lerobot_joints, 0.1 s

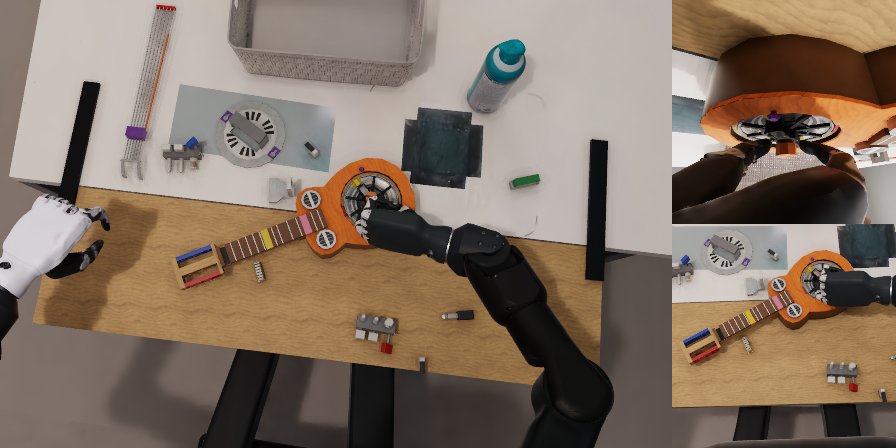R joints -65 -36 79 36 -95 -6 -50, 539 -68 64, 65 31 -70, -42 91 1, 25, tips -16 95 167, -16 144 177, -33 104 137, -39 104 115, -53 104 115. L joints -17 55 5 -21 23 4 -45, 405 331 175, 5 -52 -85, 91 -33 25, 20, tips 42 110 147, 41 159 145, 50 116 106, 63 116 91, 86 113 82. Camera 297 -33 1038, 20 3 -98, 14 -99 0
{"right_j1.pos": -65.4, "right_j2.pos": -36.1, "right_j3.pos": 78.6, "right_j4.pos": 35.9, "right_j5.pos": -94.7, "right_j6.pos": -6.4, "right_j7.pos": -49.8, "right_grip.pos": 38, "right_thumb_x.pos": -16.2, "right_thumb_y.pos": 94.7, "right_thumb_z.pos": 167.3, "right_index_x.pos": -15.7, "right_index_y.pos": 144.4, "right_index_z.pos": 177.5, "right_middle_x.pos": -33.4, "right_middle_y.pos": 104.2, "right_middle_z.pos": 136.6, "right_ring_x.pos": -39.0, "right_ring_y.pos": 104.4, "right_ring_z.pos": 115.4, "right_little_x.pos": -53.4, "right_little_y.pos": 104.1, "right_little_z.pos": 114.8, "left_j1.pos": -17.4, "left_j2.pos": 55.3, "left_j3.pos": 5.1, "left_j4.pos": -20.7, "left_j5.pos": 22.8, "left_j6.pos": 4.5, "left_j7.pos": -45.1, "left_grip.pos": 34, "left_thumb_x.pos": 41.6, "left_thumb_y.pos": 109.8, "left_thumb_z.pos": 147.0, "left_index_x.pos": 41.0, "left_index_y.pos": 159.0, "left_index_z.pos": 144.9, "left_middle_x.pos": 50.0, "left_middle_y.pos": 116.5, "left_middle_z.pos": 106.4, "left_ring_x.pos": 62.6, "left_ring_y.pos": 115.8, "left_ring_z.pos": 91.1, "left_little_x.pos": 85.6, "left_little_y.pos": 113.3, "left_little_z.pos": 82.1}

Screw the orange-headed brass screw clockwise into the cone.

{"right_j1.pos": -69.4, "right_j2.pos": -29.3, "right_j3.pos": 81.7, "right_j4.pos": 56.1, "right_j5.pos": -100.2, "right_j6.pos": -3.5, "right_j7.pos": -72.8, "right_grip.pos": 47, "right_thumb_x.pos": -16.1, "right_thumb_y.pos": 95.4, "right_thumb_z.pos": 167.1, "right_index_x.pos": -15.7, "right_index_y.pos": 144.2, "right_index_z.pos": 177.4, "right_middle_x.pos": -33.4, "right_middle_y.pos": 104.2, "right_middle_z.pos": 136.6, "right_ring_x.pos": -38.9, "right_ring_y.pos": 104.4, "right_ring_z.pos": 115.3, "right_little_x.pos": -53.4, "right_little_y.pos": 104.1, "right_little_z.pos": 114.8, "left_j1.pos": -17.4, "left_j2.pos": 55.3, "left_j3.pos": 5.1, "left_j4.pos": -20.7, "left_j5.pos": 22.8, "left_j6.pos": 4.5, "left_j7.pos": -45.1, "left_grip.pos": 37, "left_thumb_x.pos": 41.6, "left_thumb_y.pos": 110.6, "left_thumb_z.pos": 146.7, "left_index_x.pos": 40.9, "left_index_y.pos": 158.3, "left_index_z.pos": 144.7, "left_middle_x.pos": 50.0, "left_middle_y.pos": 116.5, "left_middle_z.pos": 106.4, "left_ring_x.pos": 62.6, "left_ring_y.pos": 115.8, "left_ring_z.pos": 91.1, "left_little_x.pos": 85.5, "left_little_y.pos": 113.3, "left_little_z.pos": 82.0}
